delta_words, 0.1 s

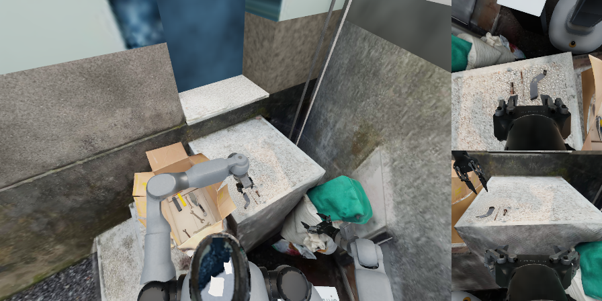R 421 974 401, -34 59 73, 90 -1 43, 102. L 106 964 557, 23 97 9, -90 25 -37, 54. Camera 1319, -2 74 68, 100 2 0

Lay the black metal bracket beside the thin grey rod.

done
